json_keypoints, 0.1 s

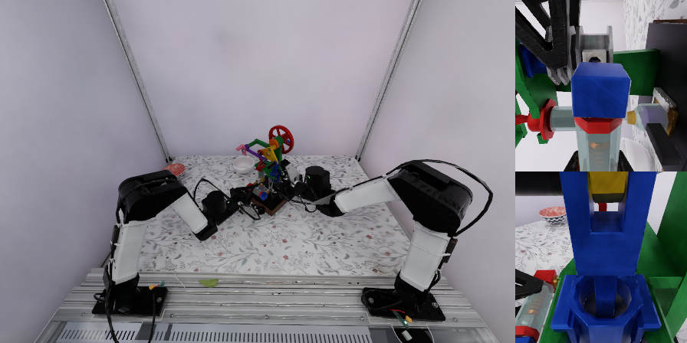R 376 -55 158, 65 72 -24, 74 -67 0, 52. L 363 44 125, 75 -66 0, 1 1 -100, 24. Camera -176 4 666, 77 2 -64, 1 -100 -2
{"right": {"points": [298.2, -142.0, 186.9, 349.4, -31.3, 158.0, 403.0, -79.6, 158.0]}, "left": {"points": [273.0, 123.8, 125.2, 362.9, 44.4, 102.8, 362.6, 43.9, 146.8]}}

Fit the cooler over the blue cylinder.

{"right": {"points": [299.1, -141.5, 190.8, 365.9, -43.9, 165.3, 389.5, -65.1, 165.5]}, "left": {"points": [276.1, 122.5, 125.2, 365.5, 42.5, 115.4, 365.4, 42.3, 135.4]}}
